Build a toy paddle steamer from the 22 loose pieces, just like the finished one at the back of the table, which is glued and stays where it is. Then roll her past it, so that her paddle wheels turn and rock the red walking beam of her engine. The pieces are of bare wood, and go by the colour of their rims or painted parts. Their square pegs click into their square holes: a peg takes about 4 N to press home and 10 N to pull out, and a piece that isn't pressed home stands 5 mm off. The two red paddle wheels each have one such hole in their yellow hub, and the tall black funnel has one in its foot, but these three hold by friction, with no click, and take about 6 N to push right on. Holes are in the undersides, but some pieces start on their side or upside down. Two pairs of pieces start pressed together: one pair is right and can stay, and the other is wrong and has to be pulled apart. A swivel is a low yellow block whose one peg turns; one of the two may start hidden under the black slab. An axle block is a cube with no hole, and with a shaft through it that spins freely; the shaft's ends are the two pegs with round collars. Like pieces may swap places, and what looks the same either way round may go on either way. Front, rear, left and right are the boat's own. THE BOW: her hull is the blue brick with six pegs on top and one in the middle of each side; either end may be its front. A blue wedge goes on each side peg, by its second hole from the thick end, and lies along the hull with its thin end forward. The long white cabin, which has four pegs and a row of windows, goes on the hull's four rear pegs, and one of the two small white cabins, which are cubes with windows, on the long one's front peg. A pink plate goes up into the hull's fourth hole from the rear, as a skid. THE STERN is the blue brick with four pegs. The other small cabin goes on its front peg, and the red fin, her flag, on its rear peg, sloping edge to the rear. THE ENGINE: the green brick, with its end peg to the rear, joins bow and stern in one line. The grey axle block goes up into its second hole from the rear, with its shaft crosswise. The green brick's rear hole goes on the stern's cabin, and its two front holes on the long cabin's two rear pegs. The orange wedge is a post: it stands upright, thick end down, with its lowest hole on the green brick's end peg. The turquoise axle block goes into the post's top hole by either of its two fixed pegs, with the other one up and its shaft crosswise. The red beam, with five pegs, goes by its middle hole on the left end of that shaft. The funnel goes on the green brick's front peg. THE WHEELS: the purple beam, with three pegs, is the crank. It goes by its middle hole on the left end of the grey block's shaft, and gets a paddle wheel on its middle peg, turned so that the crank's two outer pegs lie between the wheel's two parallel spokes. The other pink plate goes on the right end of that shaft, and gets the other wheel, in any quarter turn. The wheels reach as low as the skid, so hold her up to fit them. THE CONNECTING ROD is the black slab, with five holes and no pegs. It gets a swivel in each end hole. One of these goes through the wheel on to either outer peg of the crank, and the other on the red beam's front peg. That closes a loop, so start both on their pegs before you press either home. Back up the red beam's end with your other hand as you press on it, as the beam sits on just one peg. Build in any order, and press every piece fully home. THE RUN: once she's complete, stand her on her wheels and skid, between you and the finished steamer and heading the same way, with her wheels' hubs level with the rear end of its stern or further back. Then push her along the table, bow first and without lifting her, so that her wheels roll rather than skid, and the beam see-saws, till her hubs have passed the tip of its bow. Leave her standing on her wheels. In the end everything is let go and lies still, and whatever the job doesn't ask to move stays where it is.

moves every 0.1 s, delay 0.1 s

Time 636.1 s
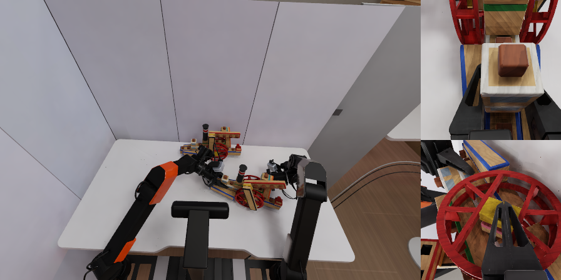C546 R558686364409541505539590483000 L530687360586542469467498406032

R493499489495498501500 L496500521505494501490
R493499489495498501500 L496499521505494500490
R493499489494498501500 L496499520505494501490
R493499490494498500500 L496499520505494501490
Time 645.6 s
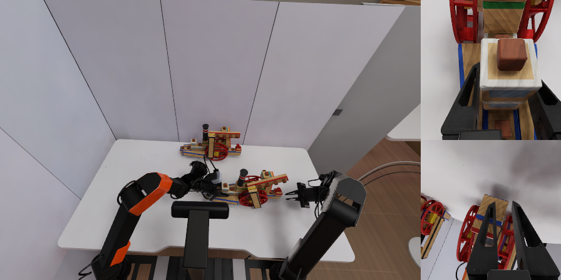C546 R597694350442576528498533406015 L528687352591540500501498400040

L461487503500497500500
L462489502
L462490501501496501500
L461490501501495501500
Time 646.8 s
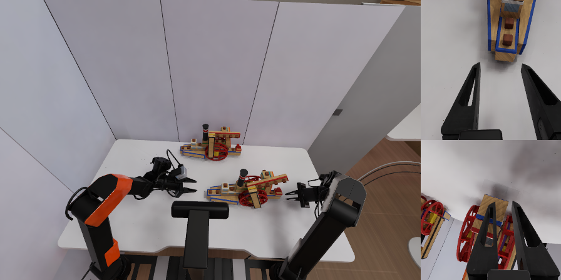C546 R597694350442576528498533406015 L491679353588545513516498401040

L459490500498492502500
L472490501500494501500
L473490501499493500500
L467491499497492500500
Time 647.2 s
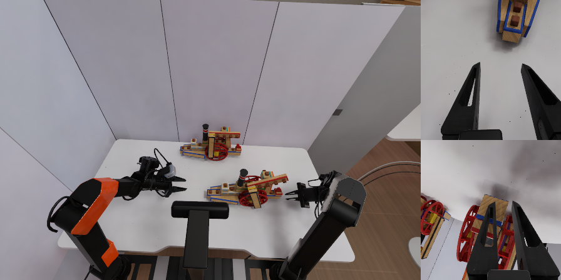C546 R597694350442576528498533406015 L479677353586547519524496403040

L460491500496490501500
L472490501499493501500
L473490501498492500500
L468489501496490499500
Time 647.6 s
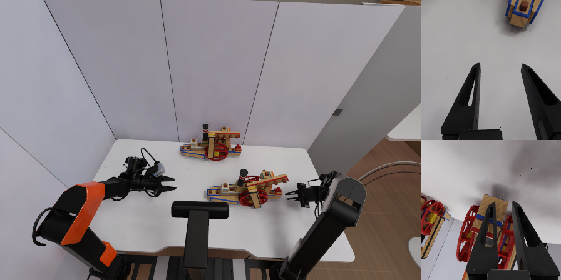C546 R597694350442576528498533406015 L467675353583549525533491406040

L462489501495488499500
L461486501493486498500
L461486500491483497500
L465486497491482496500
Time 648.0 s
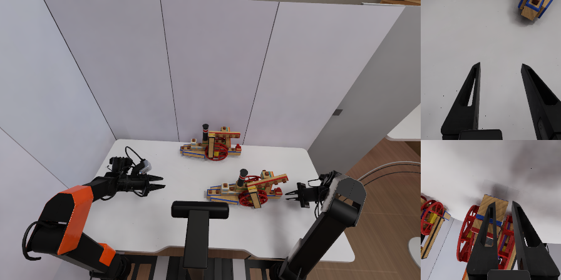C546 R597694350442576528498533406015 L452671353579551534550479416040

L469487493491482496500
L469485488494481499500
L468482484496480501500
L479485488500487501500
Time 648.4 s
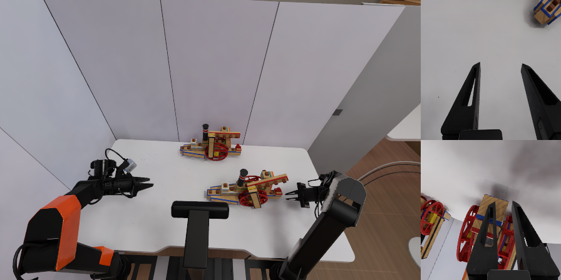C546 R597694350442576528498533406015 L442667350572554545566469432040

L478484490503490504500
L472485490503488506500
L471485491504488506500
L469485490505488507500
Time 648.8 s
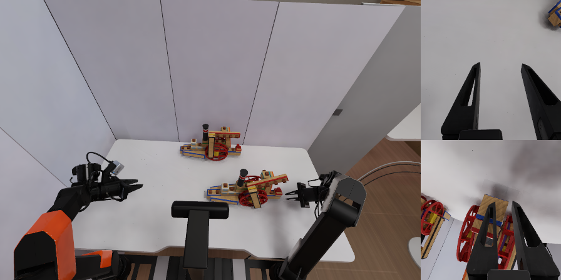C546 R597694350442576528498533406015 L432662347561556556577473442040

L465486489504488509500
L467488491503488509500
L467489490501488509500
L467492488499489510500
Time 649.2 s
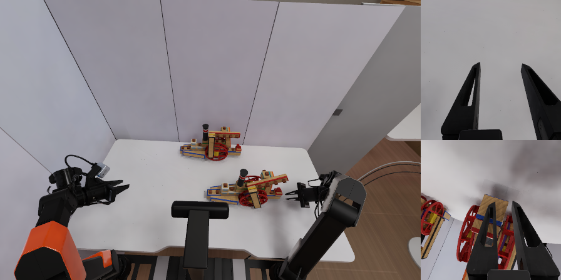C546 R597694350442576528498533406015 L420658343546559566587485453040

L469493489499490509500
L480495493499493505500
L484497493498494503500
L485498492497495504500
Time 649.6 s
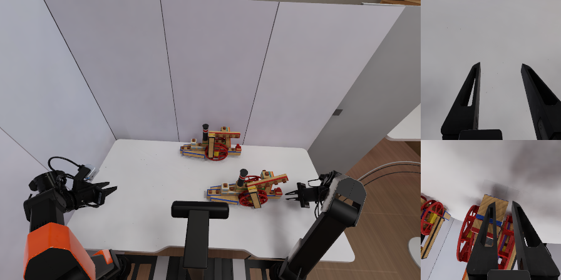C546 R597694350442576528498533406015 L411655339532564569592495462040

L485499493497495504500
L488499494497496503500
L490499495497496502500
L491499496498496502500
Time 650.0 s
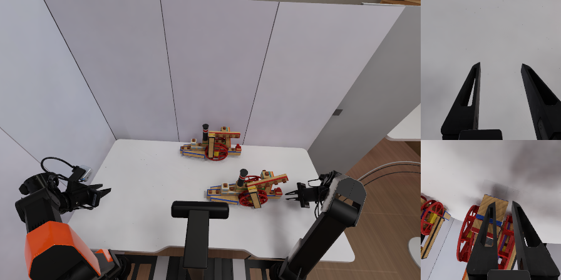C546 R597694350442576528498533406015 L406654337526568569594498467040

L492500496499497502500
L493500495498498502500
L492500495498497502500
L494500497
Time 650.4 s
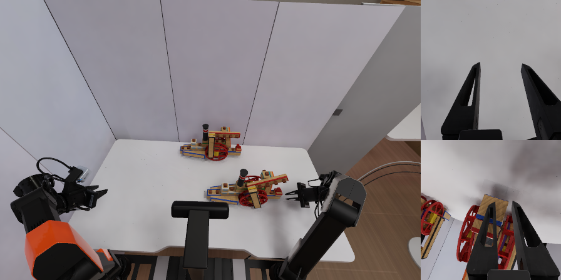C546 R597694350442576528498533406015 L403654335521570568595500470040

L497501498
hold
hold
hold
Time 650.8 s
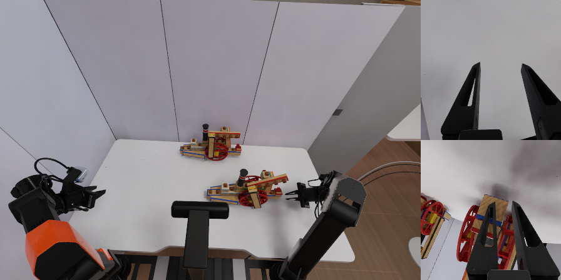C546 R597694350442576528498533406015 L403654335520570568596501471040

R500500503
R500500506502500500500
R499500508503499499500
R499500508
R498500505
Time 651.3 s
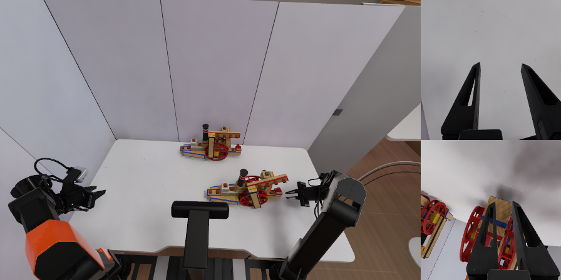C546 R597694352442576530498536407015 L403654335520570568596500471040

R499500503
hold
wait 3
R494502500
R490502500500499501500
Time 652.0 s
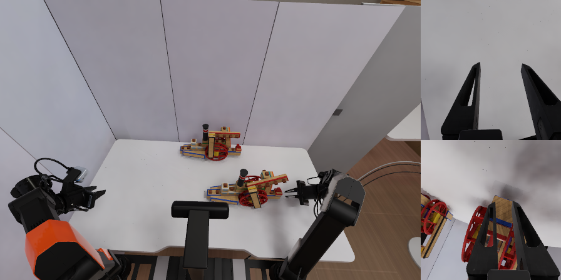C546 R597693353443576530499536407015 L403654335520570568596500471040

R486501499
R486500499
R481498499
R477498499
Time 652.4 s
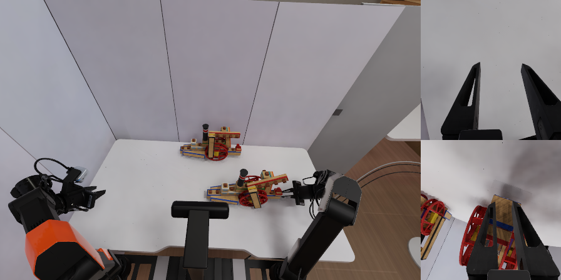C546 R592695354442576529498535406015 L403654335520570568596500471040

R470497498
R465497497
R463496497
R463496497
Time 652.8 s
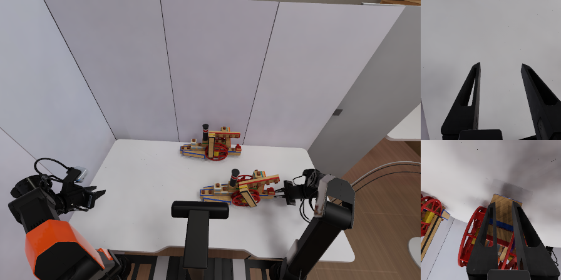C546 R582695354442576529498535406015 L403654335520570568596500471040

R463497497
R464497497
R464497497
R464497497
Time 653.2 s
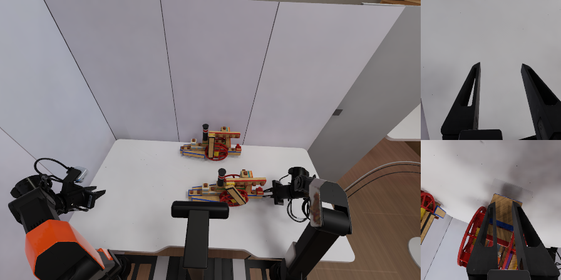C546 R568695354442576530498535406015 L403654335520570568596500471040

R463497496
R463497497502497500500
R464497497502497500500
R464498497
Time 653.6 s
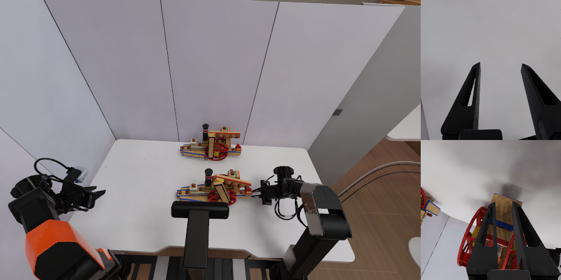C546 R555695353442576530498535406015 L403654335520570568596500471040

R464498497
R464498497
R464498497
R464499498
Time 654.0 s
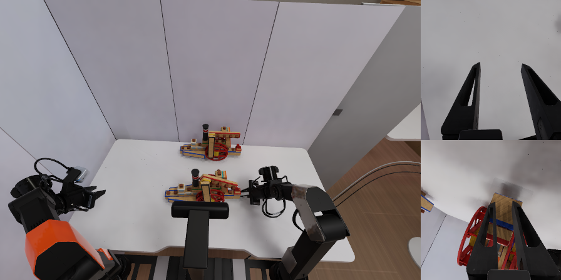C546 R542695353443576530498536407015 L403654335520570568596500471040

R464500498
R464500498
R464501498
R464501499
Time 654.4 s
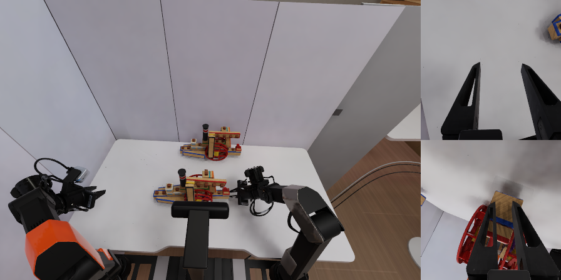C546 R529694352442576530499536407015 L403654335520570568596500471040

R464501499
R464501499
R464501499
R464502499
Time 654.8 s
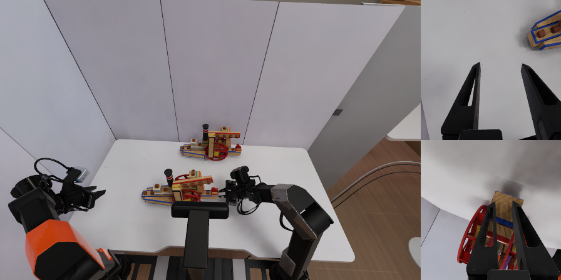C546 R514694352442576530499537407015 L403654335520570568596500471040

R464502499
R464502499
R464502499
R464503498
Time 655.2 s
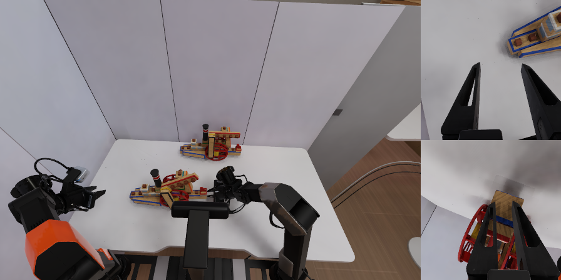C546 R502694352442575531499537407015 L403654335520570568596500471040

R466503498
R469504498
R477504499
R483504499
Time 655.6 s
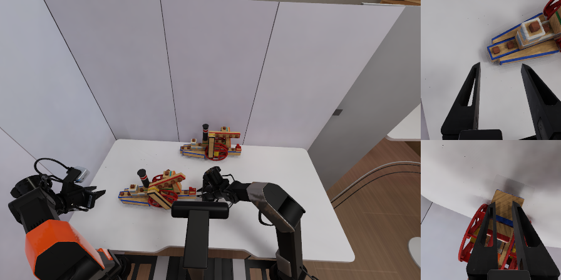C546 R490694352441575531499537407015 L403654335520570568596500471040

R495502499
R504501499
R514495500
R520489500
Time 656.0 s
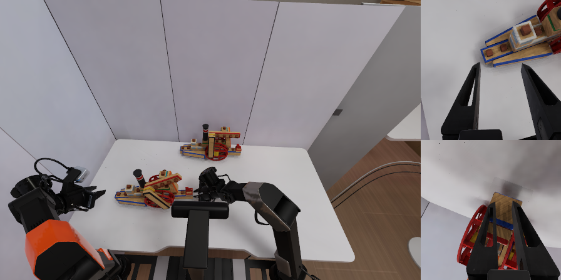C546 R488695351441576529500536407015 L403654335520570568596500471040

R522476502500501501530
R521468502500501501530
R517463502501500501540
R513459502502500501533
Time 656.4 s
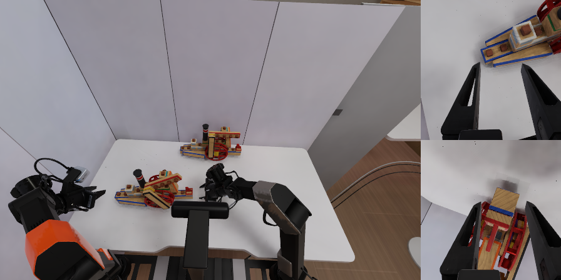C546 R496686351442577528500534406054 L403654335520570568596500471040

R508473501502500501521
R504486501502500501506
R502497500
hold
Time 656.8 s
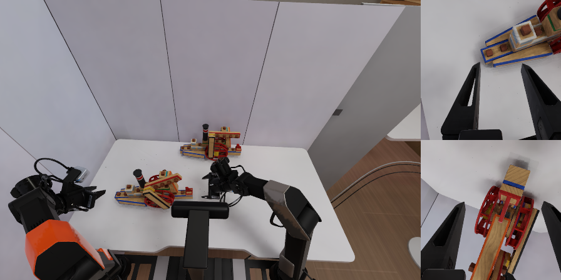C546 R497679352441575530499537407074 L403654335520570568596500471040

R502500500
hold
hold
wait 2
R497490502504494501460 L512495499500507503460
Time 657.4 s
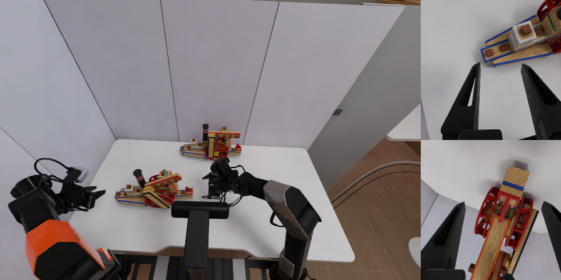C546 R498679352441575530500536407074 L403654335520570568596500471040

R493479504508487503460 L524491498500514505460
R491475507511485505460 L533493498502518507475
R493477508512485505460 L535498496503518507495
R494480507512485504470 L537505495504519507500
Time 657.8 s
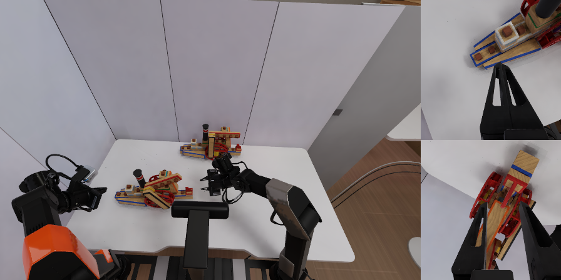C546 R495673353434570526515547413022 L410653334526572564590506457000

R494482508513486505488 L537509495505519507500
R495485507512487505500 L537515494506519506500
R497487507512487504500 L537518494507519505500
R498492506508492503500 L526513494505513503500
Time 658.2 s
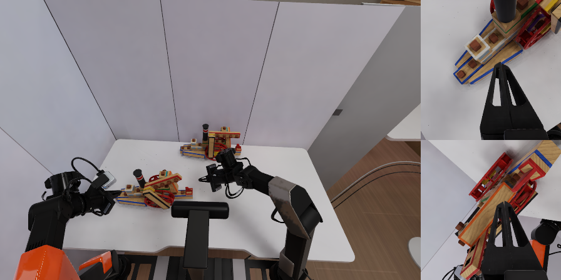C546 R494666355424561522531564429000 L424659333535571561575518436000

R498493506507493503500 L525515494505513502500
R498494505509490503500 L526520496506513503500
R499494506509492503500 L526523494505513502500
R499495506509493503500 L526523494505513501500
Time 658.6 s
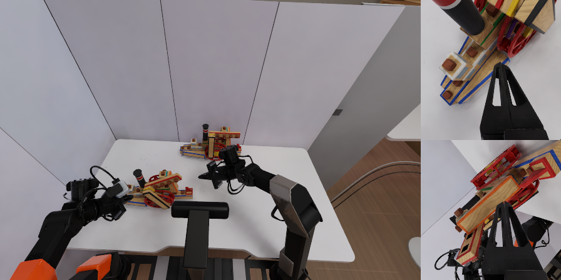C546 R493663356420556520535572440000 L432665332541569559565524428000

R499495505509491503500 L525526495506512500500
R500496505508491503500 L526528494505513500500
R500496507510491504500 L524530494505512500500
R500495507512490504500 L523531495505511500500
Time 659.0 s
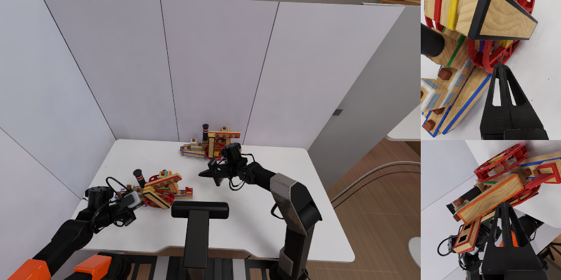C546 R493661358415550516539580454000 L440675331549565558554530421000

R500497506509493503500 L517525495502508500500
R501498506509492503500 L515525496501508499500
R501497506513489505500 L515525500502507499500
R502497508514489506500 L510524503500505500500
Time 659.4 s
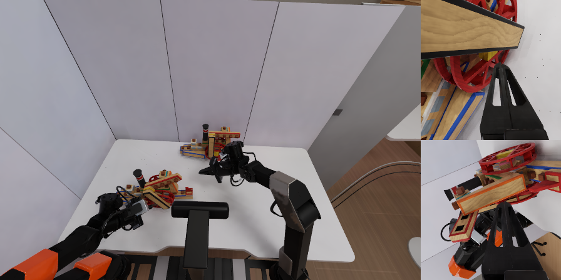C546 R493659360411544512540588474000 L447684331555561557546536419000

R502498507514489505500 L506518507498504500500
R502500506514489505500 L503509507
R502500507514489506500 L500505503
R502500507515489506500 L500502500
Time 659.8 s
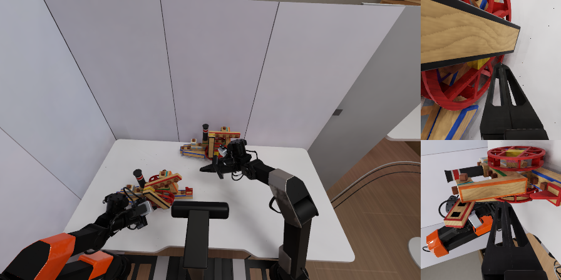C546 R494657361406535505535594499000 L449689332558561554542534416000

R501501506515490506500
R501501505515490506500
R500502505515490506500
R500503505514490507500
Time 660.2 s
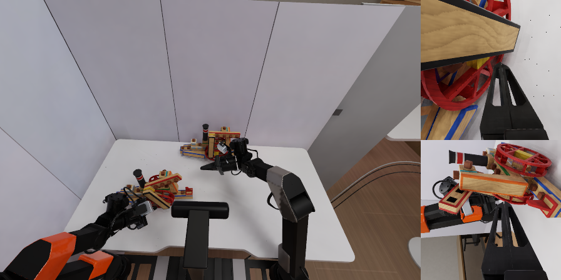C546 R495657363403525496523593529000 L449689332558561554542534416000

R499503504514490507500
R497505504514490507500
R496505504514490507500
R495506503515490508500
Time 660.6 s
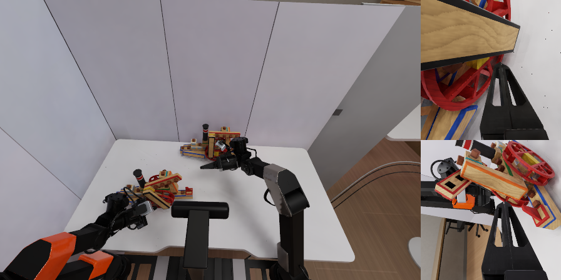C546 R494657363403517486508586551000 L449689332558561554542534416000

R494507502514490508500
R492508501514491508500
R490508501515491508500
R488510500515491508500
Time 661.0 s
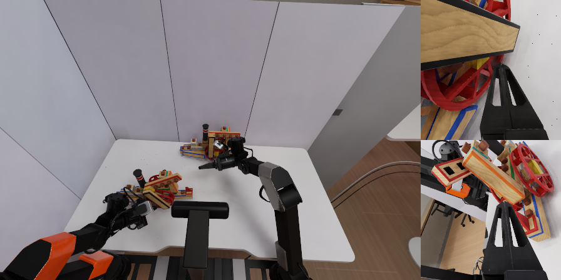C546 R493658364403511478493574566000 L449689332558561554542534416000

R485511499514490508500
R482513497515491509500
R480515498514492509500
R477519497515492509500
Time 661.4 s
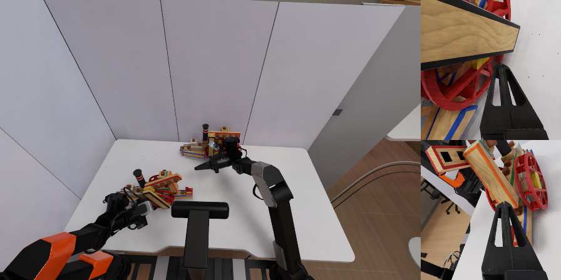C546 R487661363406504467474553581000 L449689332558561554542534416000

R475522497516493508500
R471525499516494508500
R468527501515496508500
R477522501509498505500
